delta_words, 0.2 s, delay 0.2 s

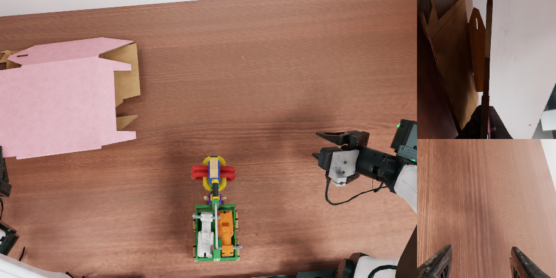R 234 822 270, -70 51 50, 9 -63 77, 45. L -482 827 259, 10 6 99, 2 -100 6, 3. Camera 909, -1 94 33, 100 1 0

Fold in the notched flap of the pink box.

R tipaway 0 close 1 L right 25 up 38 away 8 cw 1 tipleft 6 close 3
